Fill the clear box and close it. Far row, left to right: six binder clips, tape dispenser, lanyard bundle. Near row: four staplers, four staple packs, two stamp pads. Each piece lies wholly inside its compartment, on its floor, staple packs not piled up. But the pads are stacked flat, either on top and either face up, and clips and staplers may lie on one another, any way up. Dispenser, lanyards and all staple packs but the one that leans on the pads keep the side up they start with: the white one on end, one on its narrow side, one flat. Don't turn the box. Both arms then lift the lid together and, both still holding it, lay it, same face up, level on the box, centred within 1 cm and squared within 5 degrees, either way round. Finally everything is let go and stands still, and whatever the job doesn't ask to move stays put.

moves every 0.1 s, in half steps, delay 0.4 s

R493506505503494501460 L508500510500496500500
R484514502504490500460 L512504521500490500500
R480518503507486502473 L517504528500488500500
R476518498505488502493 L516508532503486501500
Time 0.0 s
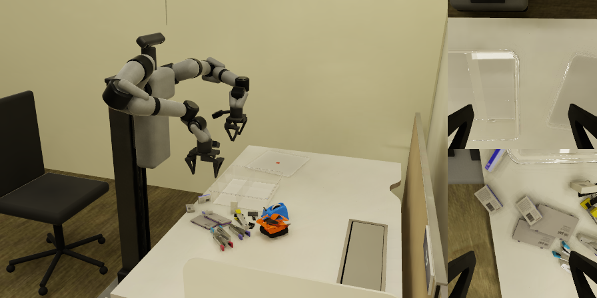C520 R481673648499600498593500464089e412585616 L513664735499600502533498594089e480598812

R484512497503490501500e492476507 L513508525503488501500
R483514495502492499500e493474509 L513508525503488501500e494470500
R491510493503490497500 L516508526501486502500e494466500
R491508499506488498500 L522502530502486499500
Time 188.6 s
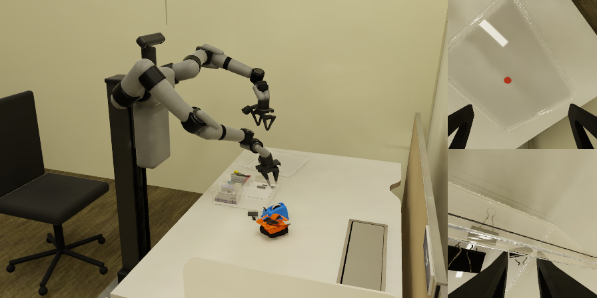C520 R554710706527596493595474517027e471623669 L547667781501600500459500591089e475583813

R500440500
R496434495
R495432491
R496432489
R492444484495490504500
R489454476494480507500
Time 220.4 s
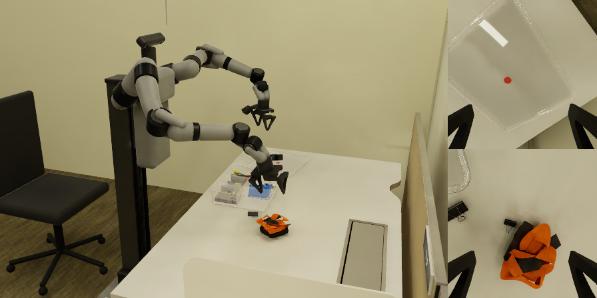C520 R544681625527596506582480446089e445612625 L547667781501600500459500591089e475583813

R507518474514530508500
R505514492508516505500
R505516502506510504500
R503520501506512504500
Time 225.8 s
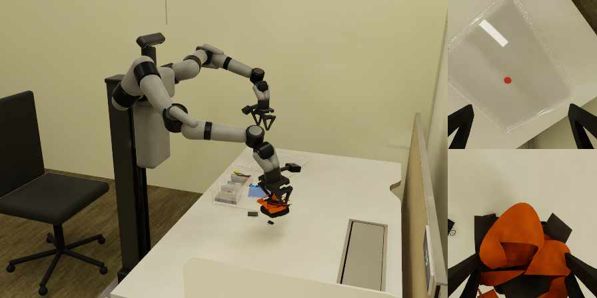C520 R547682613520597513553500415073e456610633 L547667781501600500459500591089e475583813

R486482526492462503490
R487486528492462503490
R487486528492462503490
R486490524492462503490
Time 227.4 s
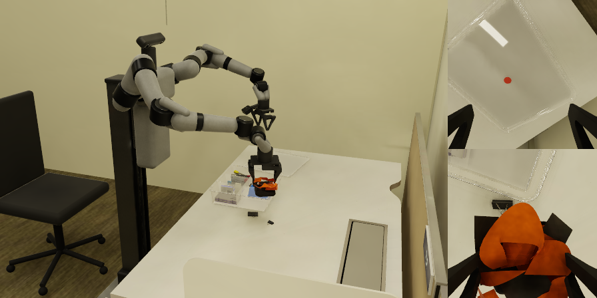C520 R537676639501599513600499502073e448603626 L547667781501600500459500591089e475583813

R486500537501460504490e514488510
R489500538501460502490e516486513
R489498534503462501490
R492496535505462502490
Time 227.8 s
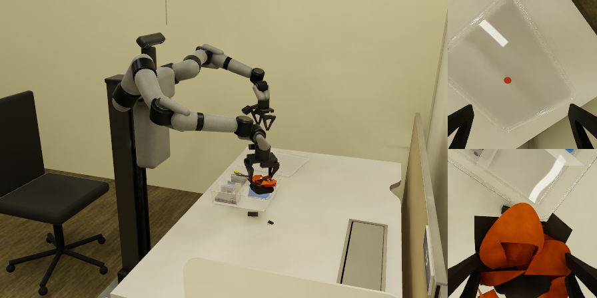C520 R533676645495599512595502531073e448602626 L547667781501600500459500591089e475583813

R488500536503462503490
R490500536503464503490
R488500536503464503490e523488521
R487504535506462504490e526486524
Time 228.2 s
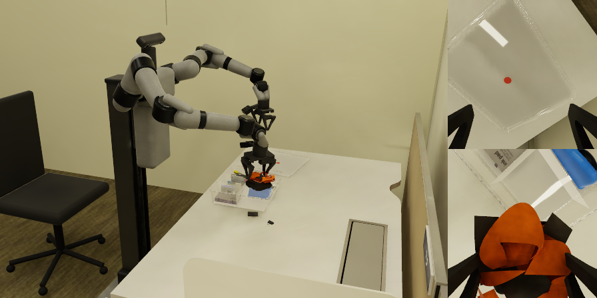C520 R530676653489599511583503556073e451601628 L547667781501600500459500591089e475583813

R490502538507462502490
R493508539510464503490
R493516534508462504490
R494516517503478503490e524496525
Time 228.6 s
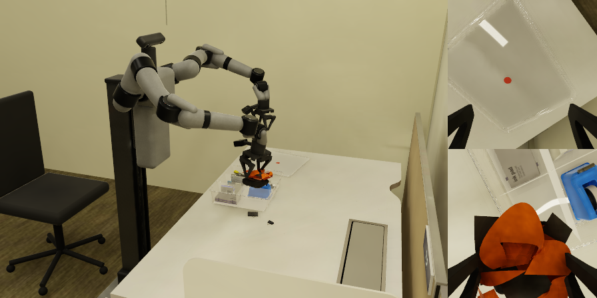C520 R526677659483598509565504576073e454601631 L547667781501600500459500591089e475583813

R494522513503484503490e522494526
R503516508504482500490
R505516509506482498490
R500514513504488500490
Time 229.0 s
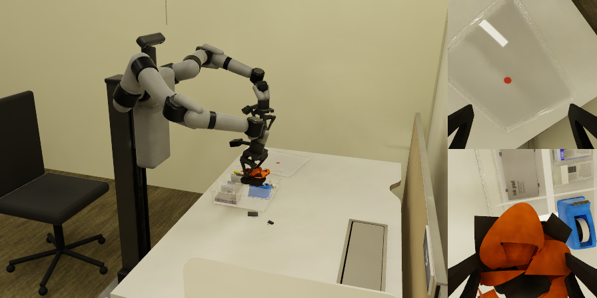C520 R524679665479597510546501589073e459602636 L547667781501600500459500591089e475583813

R496516508e512498515
R501512502e509492514
R503510501
R502508506
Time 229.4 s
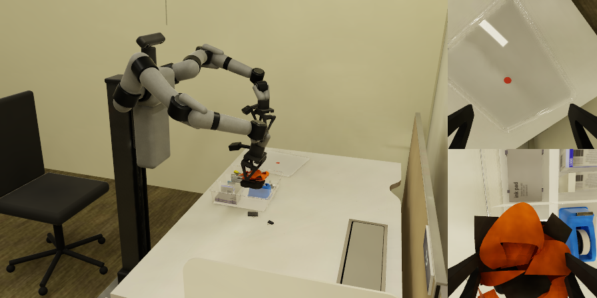C520 R525682666478597510537499593073e463603640 L547667781501600500459500591089e475583813

R500512504
R500514504
R499512503
R500504504
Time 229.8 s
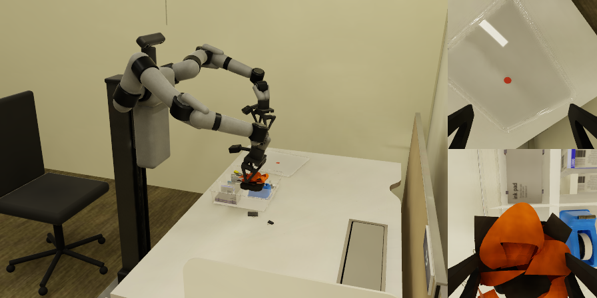C520 R525684665477597510537500593073e464603641 L547667781501600500459500591089e475583813

R500500504
R500500504
hold
R501500504
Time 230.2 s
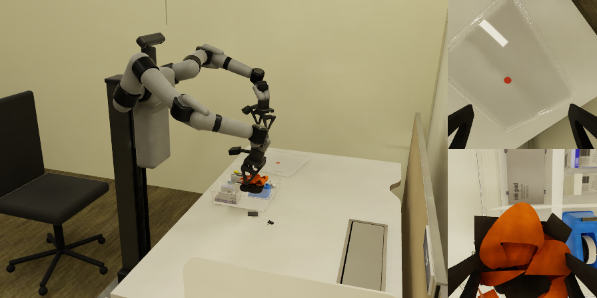C520 R525686665477597509537500593073e464604642 L547667781501600500459500591089e475583813

hold
hold
hold
hold
R501516502
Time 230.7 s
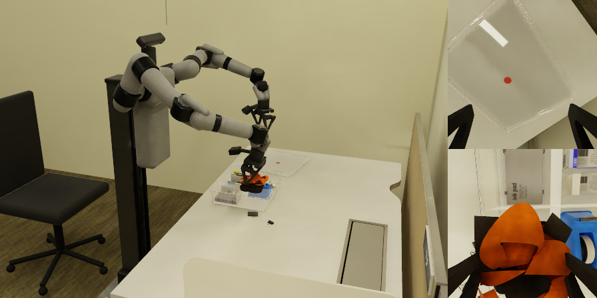C520 R525686666477597510537499593073e464604642 L547667781501600500459500591089e475583813

R499534503
R497550503
R498554505500498500490
R500548504
R498542507
R498530505
R498522505
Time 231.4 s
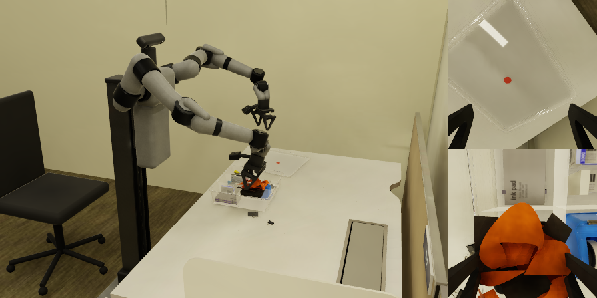C520 R525692666478597509536500593073e465608644 L547667781501600500459500591089e475583813

R501510502502500499514
R503502501502500499506
hold
hold
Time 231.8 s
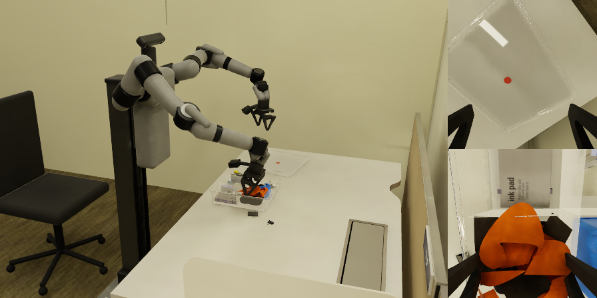C520 R524700666478597509536500593073e466613646 L547667781501600500459500591089e475583813

hold
hold
hold
R497484499
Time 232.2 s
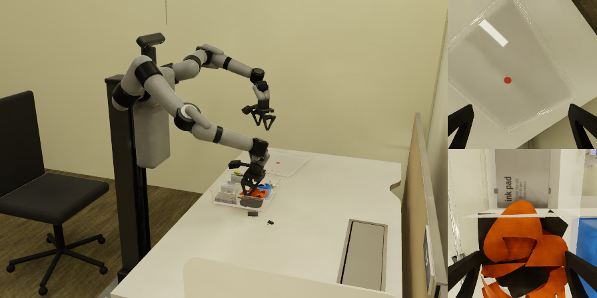C520 R525700667478597510536499593078e466613647 L547667781501600500459500591089e475583813

R497464499
R503452497497506499500
R507450491495514498500
R503460486491524499500
R504466482489534498500
R507470474490538495462
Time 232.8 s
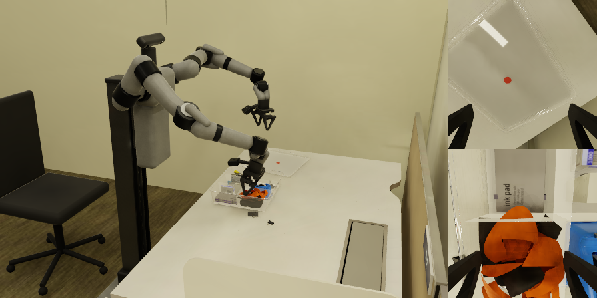C520 R524697668478597511535498593078e465611645 L547667781501600500459500591089e475583813

R508474469490538497462
R509482467492538496476
R510488469492538496500
R510494471494538496500
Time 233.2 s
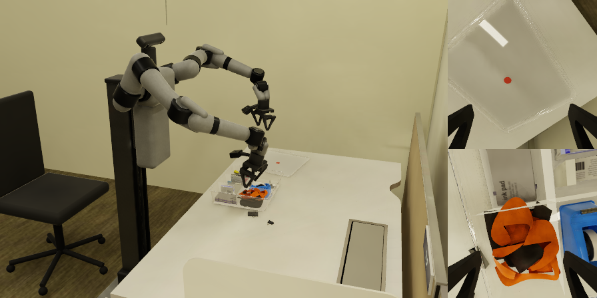C520 R526689667481598509552502586071e461605639 L547667781501600500459500591089e475583813

R512496470494538496500
R510498471494538496500
R511498472496538495500
R511498472496538495500
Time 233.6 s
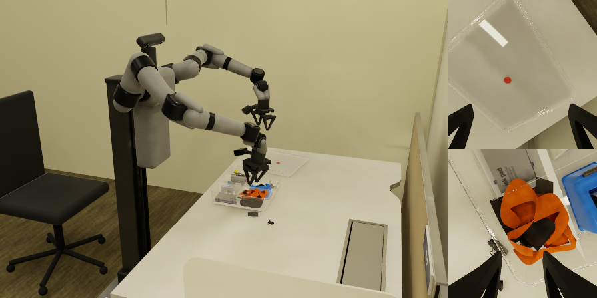C520 R528686660486599508573505569039e457601635 L547667781501600500459500591089e475583813

R510498471497538497500
R511498472497538497500
R513498472498538494500
R512498474498538494500
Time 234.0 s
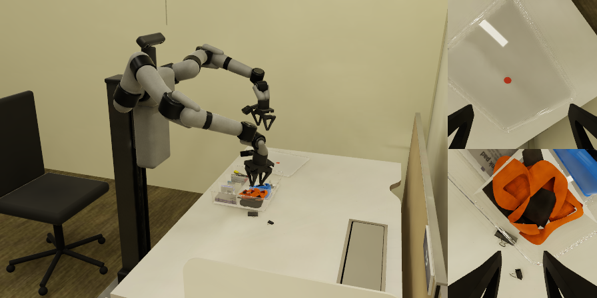C520 R531686654491599507588504547039e455599633 L547667781501600500459500591089e475583813

R511500472499538496500
R509500473499538496500
R512500474500540494500
R511500472500540494500
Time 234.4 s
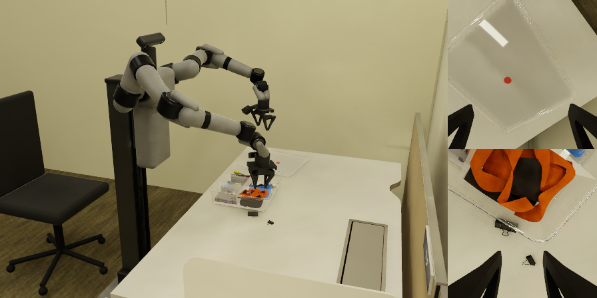C520 R535686648496600506598502521039e454599632 L547667781501600500459500591089e475583813

R512500474502538495500
R512500474502538495500
R512502474502540495500
R510504471502540495500
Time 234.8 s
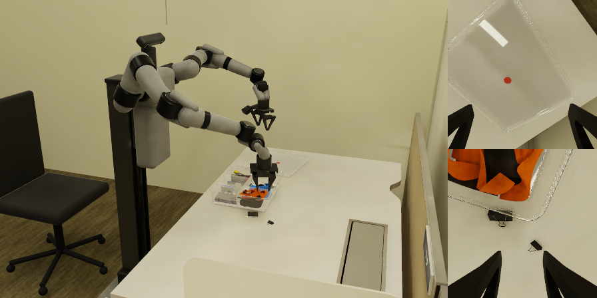C520 R537686642502600504600499491039e454599631 L547667781501600500459500591089e475583813

R513504476502538495500
R513508478502538495500
R511512479504538494500
R509520484505538496500e507532506
